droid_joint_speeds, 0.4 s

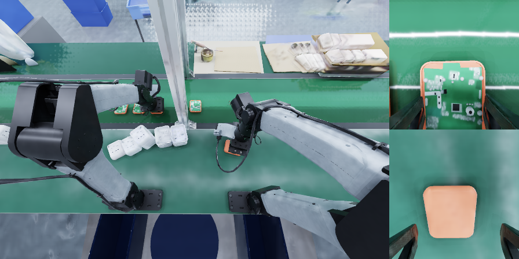R joints 15 85 50 -55 0 -60, 225 -170 46, 0 0 -100, 97 -25 0, 85. L joints -3 111 67 -22 -2 -4, 430 213 12, 40 2 -92, 3 -100 -1, 61. Camera 52 -1 554, 42 1 -91, 2 -100 -1

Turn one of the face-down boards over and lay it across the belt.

[0.01, 0.00, 0.01, 0.00, 0.00, 0.00, 0.14, 0.00, 0.00, -0.01, 0.00, -0.02, 0.00, 0.52]
